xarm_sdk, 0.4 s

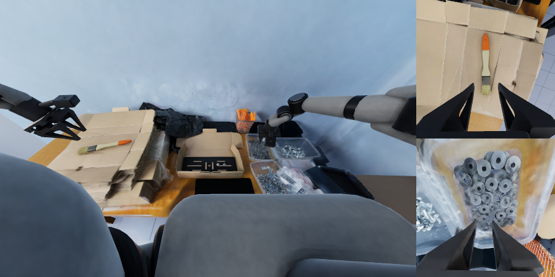R 495 -239 41, 0 0 -100, 30 95 0, 30. L 367 524 231, 11 -35 -93, -96 -29 0, 47. Base. Camera 63 61 515, 70 0 -72, 0 -100 0
right.set_servo_cartesian([495.1, -239.4, 40.8, -179.9, -0.2, 162.6])
right.set_gripper_position(281)
left.set_servo_cartesian([366.7, 523.7, 231.4, 179.9, -21.3, -72.8])
left.set_gripper_position(444)
base.move(0.0, 0.0, 0.0)

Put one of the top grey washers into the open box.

right.set_servo_cartesian([494.5, -240.2, 25.4, -179.7, -0.4, 162.4])
right.set_gripper_position(294)
left.set_servo_cartesian([366.7, 523.7, 231.4, 179.9, -21.3, -72.9])
left.set_gripper_position(454)
